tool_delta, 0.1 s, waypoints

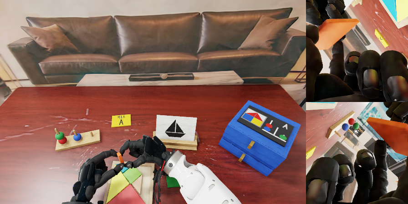R -96 503 269, -86 6 -50, 50 -5 -86, 31, tips -56 -133 168, -27 -169 162, -30 -151 102, -14 -149 95, -3 -130 70. L -107 491 263, 86 -5 50, -50 11 86, 28, tips -24 134 202, -10 164 190, -1 133 118, 2 131 100, 14 126 83. Camera 616, 0 68 73, 100 0 0

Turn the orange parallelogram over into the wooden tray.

R500500500500500501484t499500500i499499501 L499500500500501500484t500500500i499501501l500500500
